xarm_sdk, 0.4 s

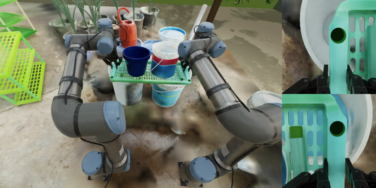R 590 -263 428, 11 0 -99, 2 -100 0, 28. L 580 264 426, 11 0 -99, 2 -100 0, 28. Camera -119 49 976, 64 1 -77, 5 -100 3
right.set_servo_cartesian([589.5, -263.2, 427.8, 180.0, -6.0, 1.1])
right.set_gripper_position(274)
left.set_servo_cartesian([579.9, 263.8, 426.4, -179.9, -6.3, 1.0])
left.set_gripper_position(275)

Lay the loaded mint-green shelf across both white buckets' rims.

right.set_servo_cartesian([617.7, -262.9, 427.7, 180.2, -6.5, 1.1])
right.set_gripper_position(2)
left.set_servo_cartesian([608.1, 263.7, 426.8, -180.0, -6.4, 1.0])
left.set_gripper_position(2)
